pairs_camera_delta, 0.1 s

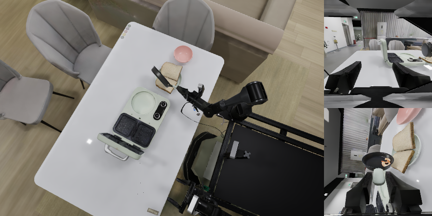R 103 -109 1104, -74 -57 36, 29 22 93, 31. L 60 405 935, -88 -44 15, 47 -84 27, 83. Camera 1202, 0 -27 -96

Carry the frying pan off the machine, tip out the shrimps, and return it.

R: position x=+10 y=-8 z=+7 rotation rx=-7.5 ry=-5.2 rz=+4.0 grip=-31 | L: rotation rx=+0.1 ry=+0.0 rz=+0.0
